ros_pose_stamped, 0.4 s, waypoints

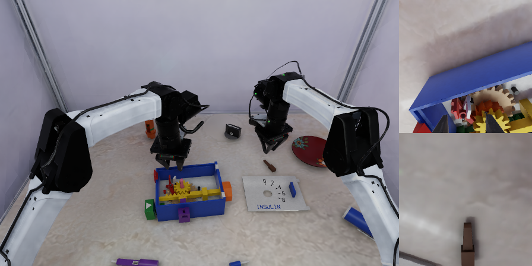R 460 -220 69, 1 0 -100, 47 -88 1, 26. L 360 85 97, 4 -4 -100, -21 -98 3, 33. Camera -169 10 665, 77 0 -64, 0 -100 0
right_pose: {position: {x: 0.4602, y: -0.2205, z: 0.0694}, orientation: {x: 0.970, y: 0.242, z: 0.003, w: 0.002}}
right_gripper: {position: 0.0262}
left_pose: {position: {x: 0.3598, y: 0.0854, z: 0.0969}, orientation: {x: 0.994, y: -0.105, z: 0.024, w: 0.016}}
left_gripper: {position: 0.0325}

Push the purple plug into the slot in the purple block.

right_pose: {position: {x: 0.4600, y: -0.2190, z: 0.0675}, orientation: {x: 0.970, y: 0.242, z: 0.002, w: -0.001}}
right_gripper: {position: 0.0263}
left_pose: {position: {x: 0.3102, y: 0.0976, z: 0.1390}, orientation: {x: 0.975, y: -0.224, z: 0.002, w: 0.006}}
left_gripper: {position: 0.0398}
